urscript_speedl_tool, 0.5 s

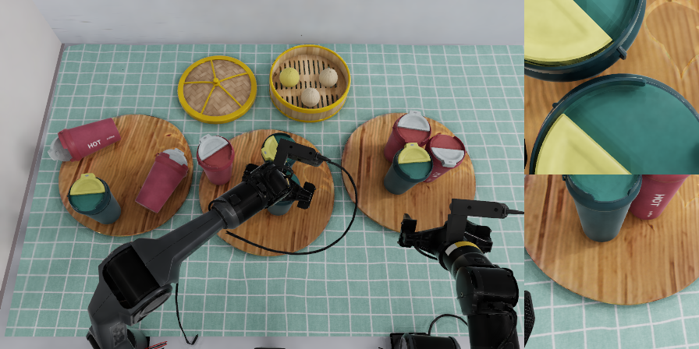R 322 747 217, 11 74 66, 99 -5 -11, 99. L 31 838 331, 13 92 36, 94 0 -35, 99. Camera 969, -1 92 39, 100 1 0

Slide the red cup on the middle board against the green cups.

speedl(in_tool([0.000, 0.000, 0.000, 0.00, 0.00, 0.00]), a=5) # right
rq_move(1) # right
speedl(in_tool([0.018, -0.045, -0.099, 0.04, 0.01, -0.06]), a=5) # left
rq_move(0) # left
